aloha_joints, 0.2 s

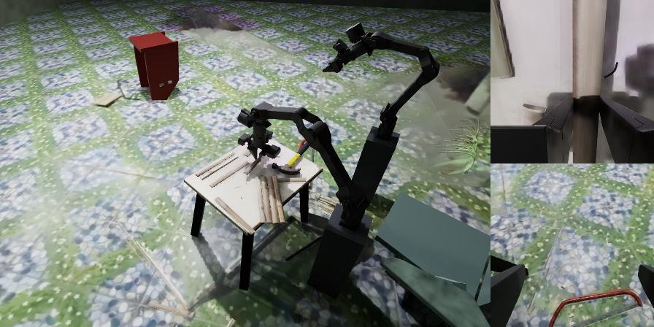R joints 0 70 74 -45 0 -1, 351 -309 289, 76 0 -65, 2 -100 1, 86. L joints -14 135 115 -69 0 79, 449 203 35, 1 0 -100, -100 5 -1, 17. Camera 13 1044 862, 38 -64 -67, -86 -51 0
[-0.236, 2.364, 2.014, -1.208, -0.001, 1.382, 0.20, 0.003, 1.214, 1.297, -0.785, -0.006, -0.018, 1.00]

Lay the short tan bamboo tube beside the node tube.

[-0.111, 2.324, 1.944, -1.109, 0.007, 1.597, 0.15, 0.003, 1.214, 1.297, -0.785, -0.006, -0.018, 1.00]
